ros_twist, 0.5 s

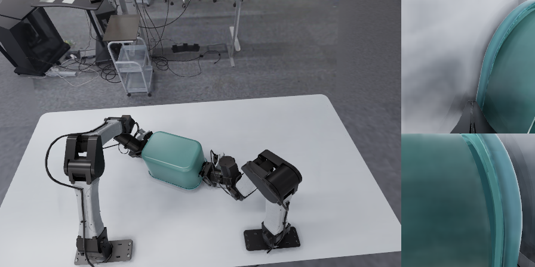R 284 -48 31, 44 80 -42, -20 -37 -91, 48. L 383 162 12, -21 -59 -78, -18 -76 62, 0. Camera -93 -49 889, 56 -3 -83, -7 -100 -1

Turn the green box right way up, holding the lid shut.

right_twist: {linear: {x: 0.000, y: 0.000, z: 0.001}, angular: {x: 0.00, y: 0.00, z: 0.00}}
right_gripper: {position: 0.048}
left_twist: {linear: {x: 0.000, y: 0.000, z: 0.000}, angular: {x: 0.00, y: 0.00, z: 0.00}}
left_gripper: {position: 0.000}
